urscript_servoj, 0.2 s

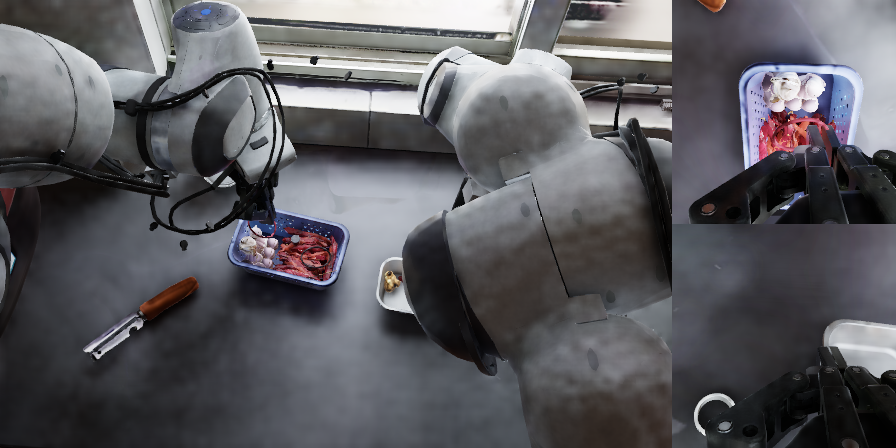R joints -141 -45 144 -105 41 90 -22, 420 -155 34, -69 27 -67, 8 95 30, 3. L joints -5 16 -14 -128 -7 139 84, 494 104 96, -11 -11 -99, 98 -17 -9, 6. Camera 3 -32 966, 48 4 -87, 8 -100 0
servoj([-2.4561, -0.7864, 2.5145, -1.8363, 0.7157, 1.5684, -0.3881]) # right
rq_move(248) # right
servoj([-0.0888, 0.2810, -0.2479, -2.2263, -0.1136, 2.4299, 1.4743]) # left
rq_move(238) # left

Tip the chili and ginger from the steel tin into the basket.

servoj([-2.4379, -0.7251, 2.4946, -1.8520, 0.6900, 1.5506, -0.3514]) # right
rq_move(255) # right
servoj([-0.0328, 0.1832, -0.2424, -2.2652, -0.1569, 2.3694, 1.5505]) # left
rq_move(254) # left
